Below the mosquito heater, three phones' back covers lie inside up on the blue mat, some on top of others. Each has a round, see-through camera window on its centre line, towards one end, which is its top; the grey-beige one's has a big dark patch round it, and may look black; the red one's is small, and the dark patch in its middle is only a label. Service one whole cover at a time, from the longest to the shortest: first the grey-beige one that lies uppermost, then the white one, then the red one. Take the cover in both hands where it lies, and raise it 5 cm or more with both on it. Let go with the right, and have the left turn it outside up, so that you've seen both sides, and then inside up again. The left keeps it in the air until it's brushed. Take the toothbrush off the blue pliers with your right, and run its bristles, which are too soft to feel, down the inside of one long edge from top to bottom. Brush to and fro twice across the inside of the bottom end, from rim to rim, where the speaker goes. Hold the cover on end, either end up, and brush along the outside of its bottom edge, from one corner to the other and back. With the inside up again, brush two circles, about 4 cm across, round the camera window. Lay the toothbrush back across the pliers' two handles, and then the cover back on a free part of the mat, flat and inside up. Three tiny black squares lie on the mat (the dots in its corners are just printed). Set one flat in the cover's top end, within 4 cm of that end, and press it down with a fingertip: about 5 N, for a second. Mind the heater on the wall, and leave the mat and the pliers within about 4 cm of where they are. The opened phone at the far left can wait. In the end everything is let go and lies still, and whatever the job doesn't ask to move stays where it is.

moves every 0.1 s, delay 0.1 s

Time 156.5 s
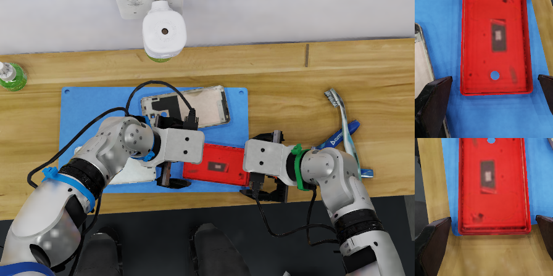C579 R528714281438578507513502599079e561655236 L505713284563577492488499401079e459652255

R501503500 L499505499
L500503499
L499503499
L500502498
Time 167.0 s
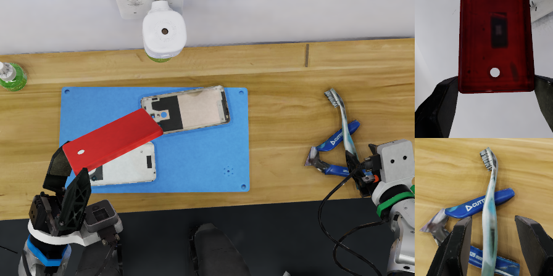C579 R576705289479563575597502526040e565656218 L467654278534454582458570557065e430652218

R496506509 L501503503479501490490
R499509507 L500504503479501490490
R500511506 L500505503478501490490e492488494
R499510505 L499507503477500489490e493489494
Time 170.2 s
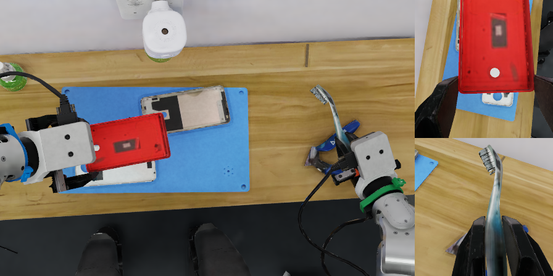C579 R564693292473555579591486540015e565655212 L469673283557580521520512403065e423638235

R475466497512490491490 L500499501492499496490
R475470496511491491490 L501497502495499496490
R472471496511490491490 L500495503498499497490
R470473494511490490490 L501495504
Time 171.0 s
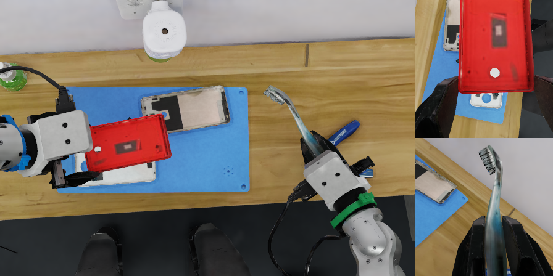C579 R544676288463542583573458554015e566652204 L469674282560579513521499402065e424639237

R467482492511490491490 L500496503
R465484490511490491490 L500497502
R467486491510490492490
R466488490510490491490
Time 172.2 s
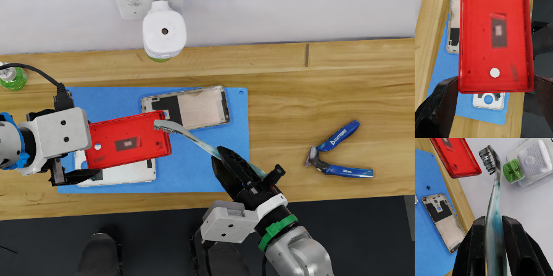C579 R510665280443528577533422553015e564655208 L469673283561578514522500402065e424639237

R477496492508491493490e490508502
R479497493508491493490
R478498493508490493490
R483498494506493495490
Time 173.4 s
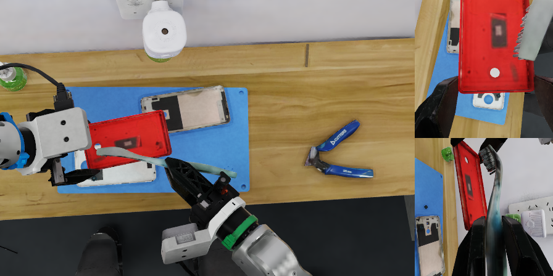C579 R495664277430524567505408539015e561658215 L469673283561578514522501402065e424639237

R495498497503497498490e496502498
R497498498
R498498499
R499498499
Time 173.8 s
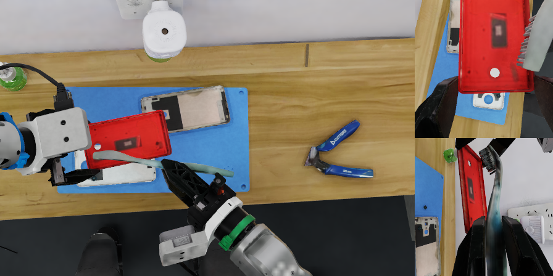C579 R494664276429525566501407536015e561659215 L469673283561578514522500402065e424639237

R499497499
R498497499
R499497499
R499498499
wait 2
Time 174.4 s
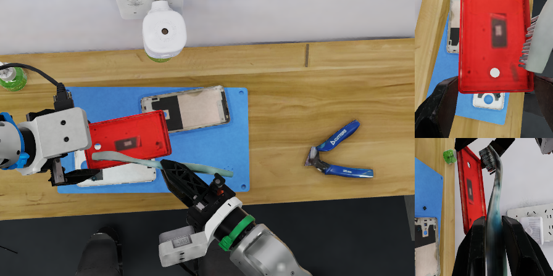C579 R494664276429524566501407536015e560659215 L469673283561578514522500402065e424639237

hold
R496505498496503503490
R492510498492507505490
R493515498493506503490
R496518499496503500490
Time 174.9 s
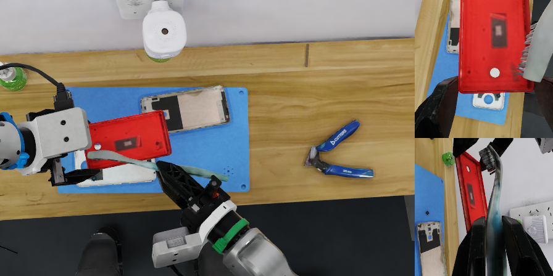C579 R492664276430524568508409540015e558660213 L469673283561578514522500402065e424639237

R498517498
R498514498
R498510498
R498508498
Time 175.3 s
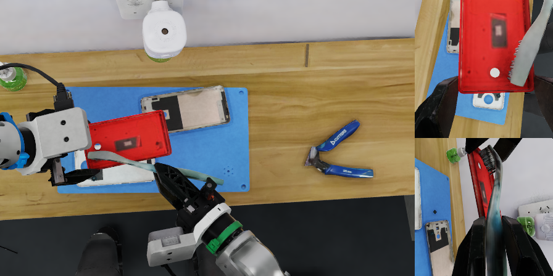C579 R491669275432525569508409541015e556661212 L469673283561578514522500402065e424639237

R501506498
R503506499
R510506499
R516507499
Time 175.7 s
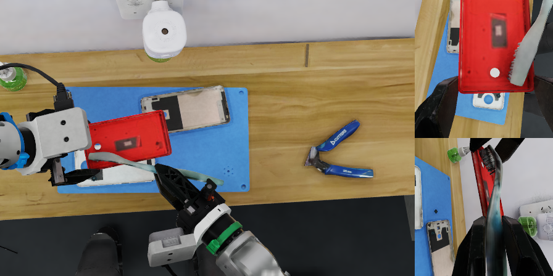C579 R492670275432525569508409540015e557660212 L469673283561578514522500402065e424639237

R520505502499498501490
R521501505499496502490
R523502508499494505490
R524502509499494508490
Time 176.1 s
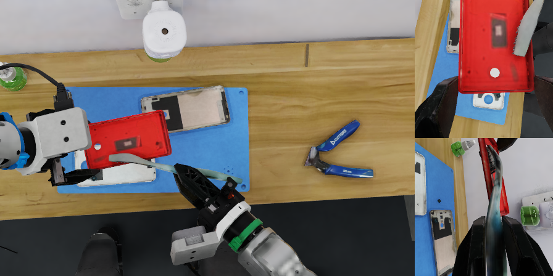C579 R499672276430525567506409541015e563656212 L469673283561578514522500402065e424639237

R523504510499494511490
R521503510500495511490
R518503510500496510490
R516503508499497508490
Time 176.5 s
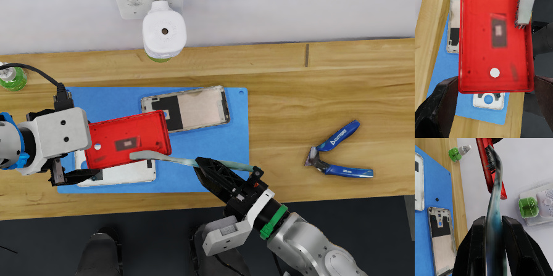C579 R506674278422517561513410541015e569652216 L469673283561578514522500402065e424639237

R514503508499498507490
R513502507499499506490
R512502507500499505490
R511502507500499504490
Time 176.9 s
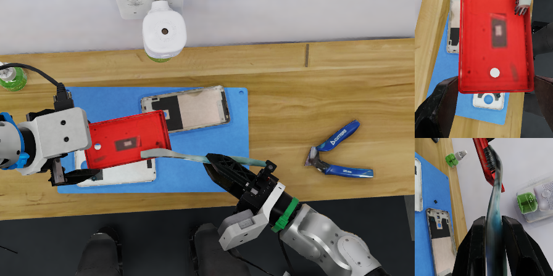C579 R509675280419511557518411542015e570651219 L469673283561578514522500402065e424639237

R511503507499499505490
R511503507499500505490
R509502506499501504490
R507500505
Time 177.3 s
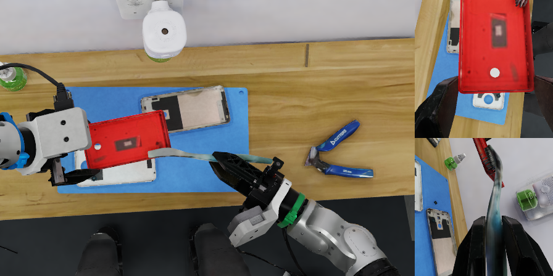C579 R511676280417507555521412543015e570651222 L469673283561578514522500402065e424639237

R505498505
R504498506
R504498506
R504498506
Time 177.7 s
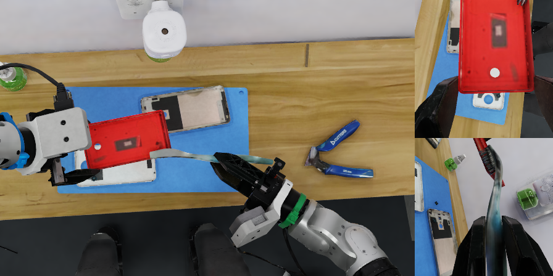C579 R512676280417506555522413543015e570651222 L469673283561578514522500402065e424639237

R504498505
R503498504
R502499502
hold
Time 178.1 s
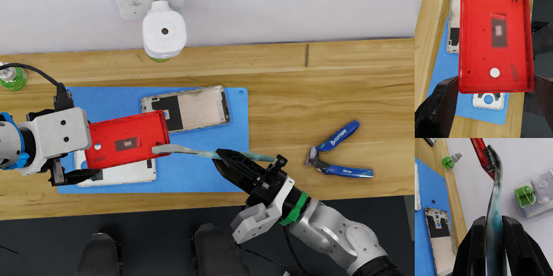C579 R512676281417506556523413543015e570651222 L469673283561578514522500402065e424639237

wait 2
R500501504499499499490
R499501507498498499490
R497503514496497498490
R495505518495497498490
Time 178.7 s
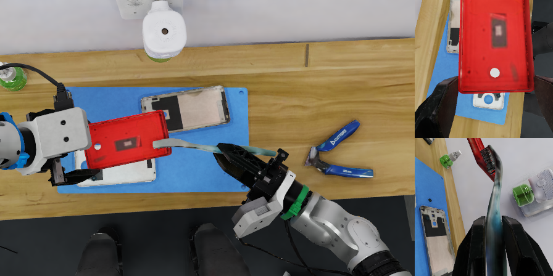C579 R512675284417506555522413544015e569651225 L469673283561578514522500402065e424639237

R494504523496498499490
R494504523497499500490
R496504518
R497504513
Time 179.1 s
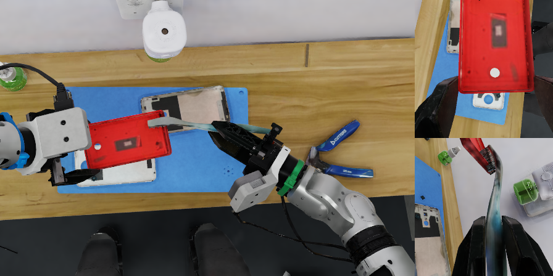C579 R511676292416509553520414546015e567652232 L469673283561578514522500402065e424639237

R499503502
R500501494
R501500483
R503499478
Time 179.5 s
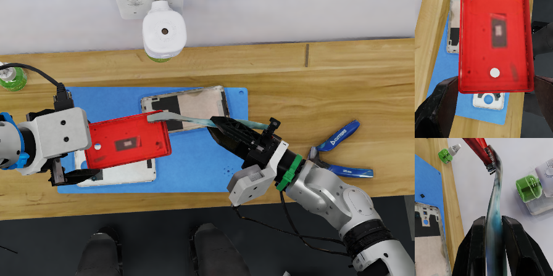C579 R511677292416510553520415548015e566652232 L469673283561578514522500402065e424639237

R504498475
R503498474
R502498479
R501498485
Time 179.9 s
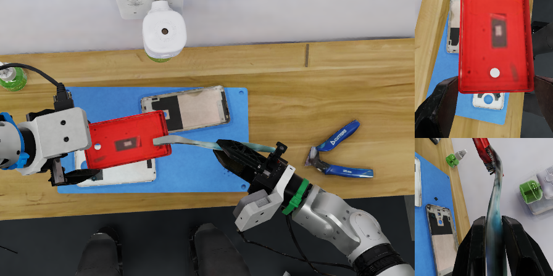C579 R513677284416510553521415549015e570651226 L469673283561578514522500402065e424639237

R499499496
R498500504
R496501515
R494502521
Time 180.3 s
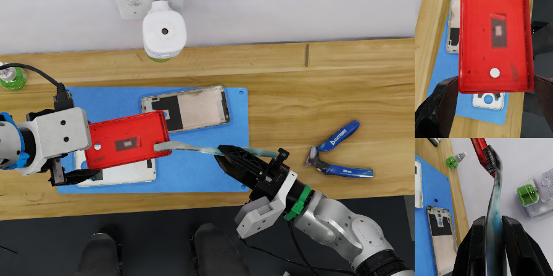C579 R513676283416509553520414547015e570650225 L469673283561578514522500402065e424639237

R493503524
R494504524
R496504518
R497503513
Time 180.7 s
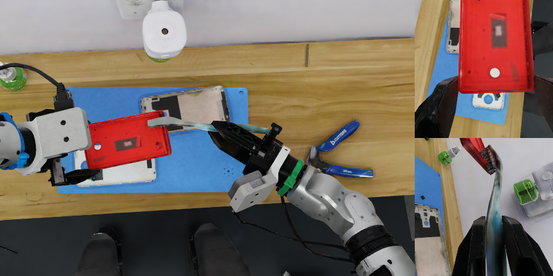C579 R511676292416509553520414546015e567652232 L469673283561578514522500402065e424639237

R499503502
R499501494
R502501483
R504500477
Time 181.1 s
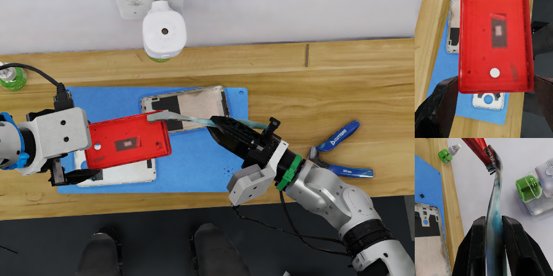C579 R511677292416510553520415548015e566652232 L469673283561578514522500402065e424639237

R504498475
R503498475
R501498480
R500498486
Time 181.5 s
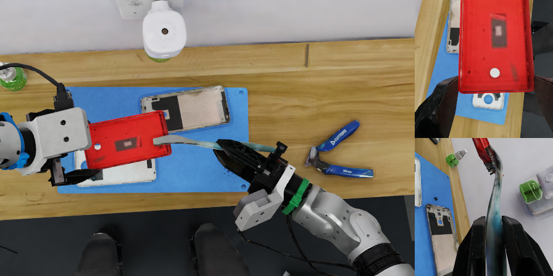C579 R513677284416510553521415548015e570651226 L469673283561578514522500402065e424639237

R499495492
R500493496
R500484498
R500477499
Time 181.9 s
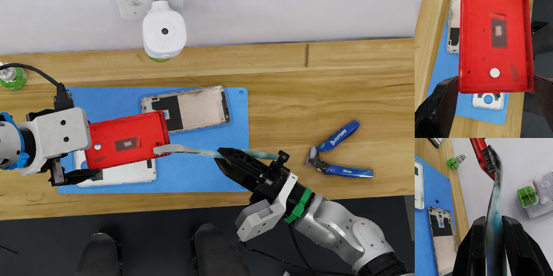C579 R513675281416509553520414547015e571649223 L469673283561578514522500402065e424639237

R500476500 L500499500501500498490
R500479502e504495496 L501498500502499495490
R501478503498500501490 L503496500504498488490
R502473504498499502490 L504493501506496483490
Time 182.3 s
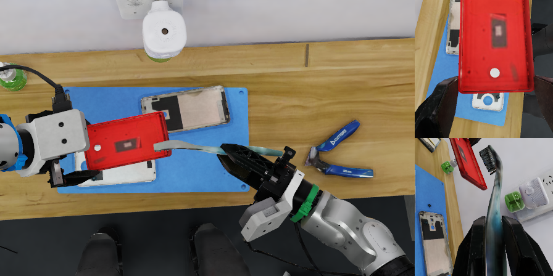C579 R513667282416510553520414547015e574646222 L469673283563576515522501402065e424639236

R501469504498498502490 L506490502508496479490
R500468504498499502490 L506487503510496478490
R498467503499499502490 L506486503510496477490
R497468503 L505486502510495477490
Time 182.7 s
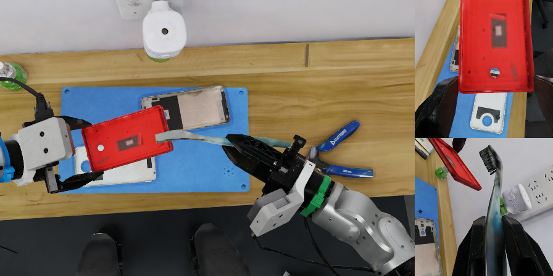C579 R514657283415510551520416550015e577641223 L470671282578558523527502404065e424644229

R496470502499499502490 L505487502510495477490
R495470502499499502490 L504488501510496477490
R493472501499498502490 L504488501510496477490
R492474500 L504489499509496477490
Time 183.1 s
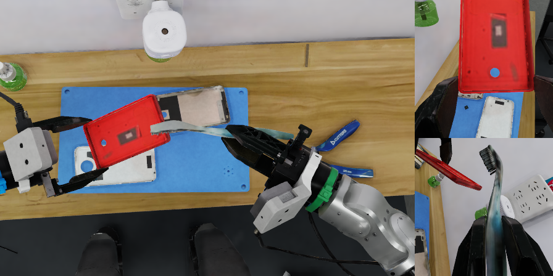C579 R512647284414508550522417551015e579637224 L472667283588532534534505406065e428650223

R491476499499499502490 L504489498509496478490
R490478499498499501490 L504490498509496478490
R489479499498499501490 L504490498508496477490
R489481498499499501490 L504491497508497477490
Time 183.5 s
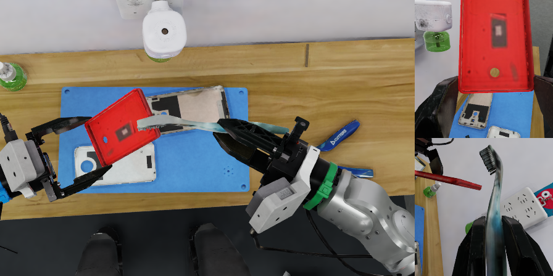C579 R509638284413507548522418552015e579634226 L473663284591503541541506409065e434656220

R488484497499499501490e498502507 L503491497508497477490
R489487497 L503492497508497479490
R492492498499500500490 L503494497505498485490
R493494499 L503495497504498488490
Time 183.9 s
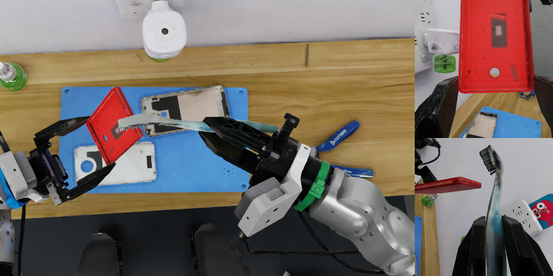C579 R505632283412506547523419554015e579634229 L474661283586476545547503412065e441661220

R493495499499500501490 L503495497504499488490
R493496498 L504495497504499488490
R494497498 L504496497504499489490
R494496499499499500490 L504495497504499488490
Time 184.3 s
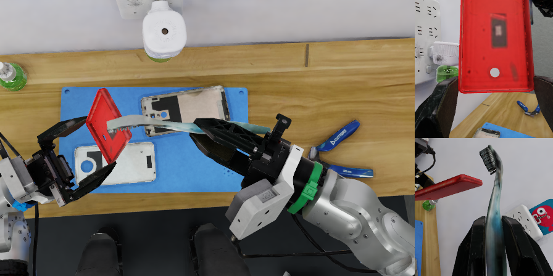C579 R502631282411506546523419555015e578634231 L474659283581463546550502413065e445663220

R493496499 L505495497505499486490e508503504
R495498499 L504496497504500489490e504501503
R497500499 L505499496502501493490
L505500496500501496490
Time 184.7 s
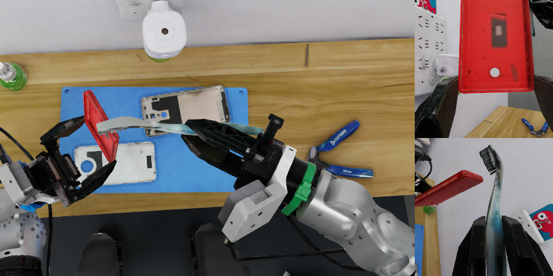C579 R500629281411506545522420556015e578634233 L474657283574451546553500415065e448664222

L506500496500502497490
L507500497499502497490
L506501497499502498490
L505501497
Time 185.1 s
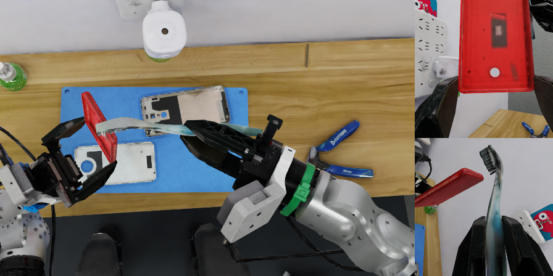C579 R500629281411506545523420556015e578634233 L474657283573449545552500415065e448664222

L503500498
L502499499
hold
hold
